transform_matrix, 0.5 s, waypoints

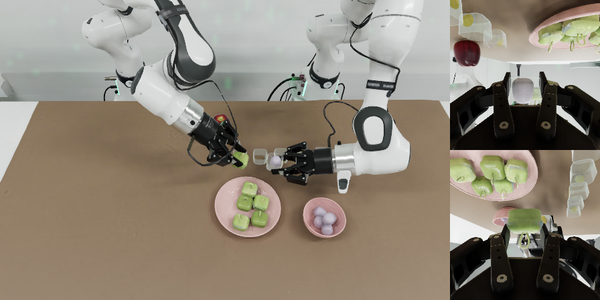R 539 8 162, 22 74 -64, -96 28 -1, 45. L 532 118 110, -18 -90 -39, 98 -20 0, 44. Camera 1042 -65 880, -59 3 -81, 3 100 2
right matrix: -0.173 -0.960 0.220 0.539 -0.615 0.280 0.737 0.008 -0.769 -0.007 -0.639 0.162; gripper: 0.045
left matrix: 0.075 0.981 -0.180 0.532 0.382 -0.195 -0.903 0.118 -0.921 -0.001 -0.389 0.110; gripper: 0.044

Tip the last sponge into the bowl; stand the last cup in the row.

right matrix: -0.184 -0.959 0.215 0.594 -0.622 0.283 0.730 -0.008 -0.761 0.000 -0.649 0.112; gripper: 0.020
left matrix: 0.095 0.970 -0.222 0.584 0.380 -0.242 -0.893 0.167 -0.920 0.000 -0.392 0.110; gripper: 0.020
